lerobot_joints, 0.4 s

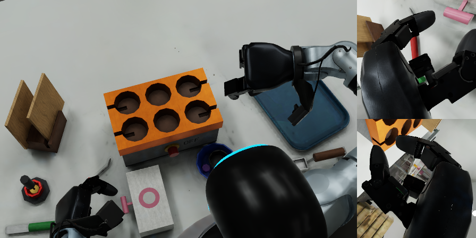R joints -64 -91 59 -1 -17 -51 -13, 268 -143 193, 35 17 -92, 8 97 21, 22, tips 13 72 131, 13 98 130, -36 41 63. L joints 20 27 16 -27 18 8 -38, 193 167 51, -10 -69 -72, -99 15 0, 47, tips 1 -60 132, 1 -112 133, -41 -45 60. Camera -69 135 950, 40 -17 -90, -39 -92 0
{"right_j1.pos": -64.0, "right_j2.pos": -91.0, "right_j3.pos": 59.5, "right_j4.pos": -0.7, "right_j5.pos": -16.7, "right_j6.pos": -50.6, "right_j7.pos": -13.2, "right_grip.pos": 23, "right_thumb_x.pos": 12.5, "right_thumb_y.pos": 71.6, "right_thumb_z.pos": 130.7, "right_index_x.pos": 12.6, "right_index_y.pos": 97.7, "right_index_z.pos": 130.5, "right_middle_x.pos": -35.8, "right_middle_y.pos": 40.8, "right_middle_z.pos": 62.6, "left_j1.pos": 20.3, "left_j2.pos": 26.5, "left_j3.pos": 16.0, "left_j4.pos": -27.1, "left_j5.pos": 17.7, "left_j6.pos": 7.9, "left_j7.pos": -38.0, "left_grip.pos": 49, "left_thumb_x.pos": 1.0, "left_thumb_y.pos": -59.5, "left_thumb_z.pos": 131.7, "left_index_x.pos": 1.2, "left_index_y.pos": -111.8, "left_index_z.pos": 132.6, "left_middle_x.pos": -40.5, "left_middle_y.pos": -44.5, "left_middle_z.pos": 59.8}

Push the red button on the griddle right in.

{"right_j1.pos": -65.0, "right_j2.pos": -85.5, "right_j3.pos": 60.9, "right_j4.pos": -20.8, "right_j5.pos": -20.3, "right_j6.pos": -32.6, "right_j7.pos": -0.8, "right_grip.pos": 77, "right_thumb_x.pos": 10.0, "right_thumb_y.pos": 53.7, "right_thumb_z.pos": 133.8, "right_index_x.pos": 8.9, "right_index_y.pos": 114.0, "right_index_z.pos": 133.9, "right_middle_x.pos": -35.8, "right_middle_y.pos": 40.8, "right_middle_z.pos": 62.6, "left_j1.pos": 19.4, "left_j2.pos": 28.2, "left_j3.pos": 19.0, "left_j4.pos": -27.0, "left_j5.pos": 14.7, "left_j6.pos": 8.4, "left_j7.pos": -40.4, "left_grip.pos": 56, "left_thumb_x.pos": 1.2, "left_thumb_y.pos": -60.2, "left_thumb_z.pos": 131.6, "left_index_x.pos": 1.3, "left_index_y.pos": -111.2, "left_index_z.pos": 132.5, "left_middle_x.pos": -40.5, "left_middle_y.pos": -44.5, "left_middle_z.pos": 59.8}
